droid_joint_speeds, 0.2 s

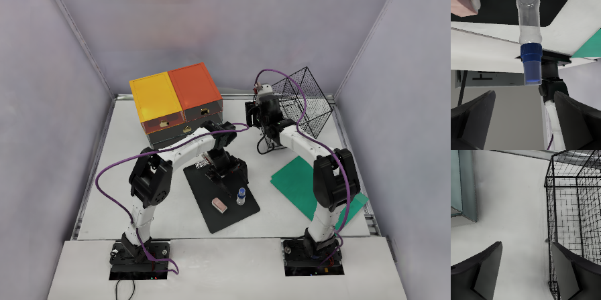R joints 22 105 78 -4 10 5, 492 -131 176, 85 17 -50, 20 -98 0, 62. L joints -43 120 100 -74 34 -77, 200 -41 137, -41 -38 -83, 60 -80 6, 70. Camera -162 9 970, 53 -1 -85, -2 -100 0

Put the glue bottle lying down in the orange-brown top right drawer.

[0.09, -0.01, -0.08, 0.16, 0.08, -0.01, 0.31, -0.04, 0.07, 0.00, 0.03, 0.10, -0.07, 0.22]
